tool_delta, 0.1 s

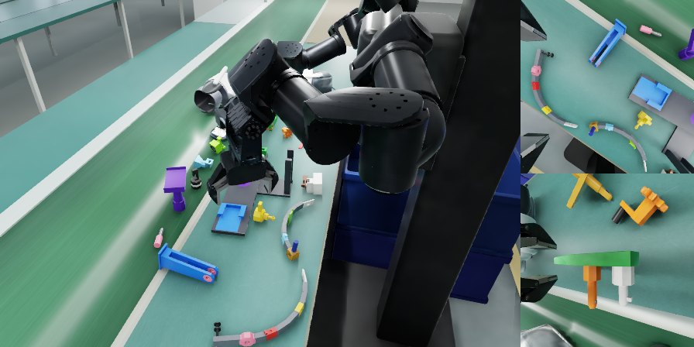R 59 668 1515, 11 87 48, -97 -1 24, 35. L -38 526 651, -4 99 10, 94 0 34, 107. Camera 788, 0 57 82, 100 0 0

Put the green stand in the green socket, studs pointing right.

R502497524501500500501 L500500500
